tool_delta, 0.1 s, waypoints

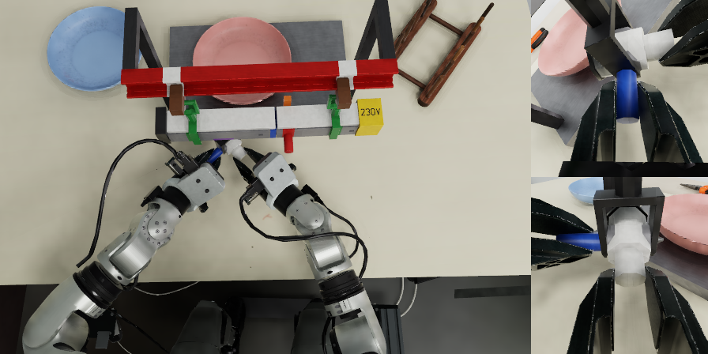R -39 759 259, -68 19 71, 72 -1 69, 20. L -90 750 256, 49 37 79, 61 51 -61, 14. Camera 830, 0 96 28, 100 0 0

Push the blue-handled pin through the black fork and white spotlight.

R499491502505501501480 L507500494501504498486
